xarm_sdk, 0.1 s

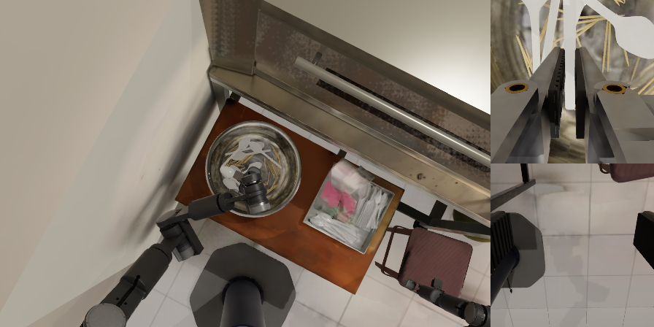R 451 -420 120, -4 0 -100, -1 -100 0, 74. L 508 243 83, 0 1 -100, 100 -2 0, 6. Camera 453 240 1517, 8 3 -100, 46 -89 1
right.set_servo_cartesian([451.4, -419.8, 119.9, -180.0, 2.2, -0.8])
right.set_gripper_position(839)
left.set_servo_cartesian([508.4, 242.9, 83.2, -179.9, -0.5, 88.8])
left.set_gripper_position(72)

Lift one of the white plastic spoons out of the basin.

right.set_servo_cartesian([452.9, -417.9, 120.8, -180.0, 2.1, -0.8])
left.set_servo_cartesian([509.5, 242.0, 85.4, -180.1, 0.0, 89.0])
left.set_gripper_position(55)
